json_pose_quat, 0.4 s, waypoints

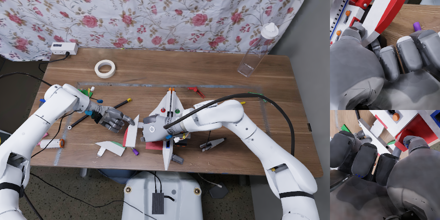R 386 47 188, 21 5 -98, -11 -99 -7, 8, tips -33 -159 228, -32 -174 230, -13 -144 135, 8 -147 132, 28 -154 129. L 456 137 151, -55 -84 -5, 4 3 -100, 11, tips -55 155 222, -56 175 223, -25 147 126, -5 154 128, 13 161 121. Camera 149 4 947, 43 0 -90, 2 -100 1
{"right": {"position": [0.386, 0.047, 0.188], "rotation": [0.030, -0.992, 0.059, -0.103], "gripper": 0.008, "thumb": [-0.033, -0.159, 0.228], "index": [-0.032, -0.174, 0.230], "middle": [-0.013, -0.144, 0.135], "ring": [0.008, -0.147, 0.132], "little": [0.028, -0.154, 0.129]}, "left": {"position": [0.456, 0.137, 0.151], "rotation": [0.190, -0.215, -0.692, 0.662], "gripper": 0.011, "thumb": [-0.055, 0.155, 0.222], "index": [-0.056, 0.175, 0.223], "middle": [-0.025, 0.147, 0.126], "ring": [-0.005, 0.154, 0.128], "little": [0.013, 0.161, 0.121]}}

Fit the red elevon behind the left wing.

{"right": {"gripper": 0.000, "thumb": [-0.033, -0.158, 0.228]}, "left": {"position": [0.454, 0.126, 0.150], "rotation": [0.192, -0.214, -0.691, 0.663], "gripper": 0.000}}
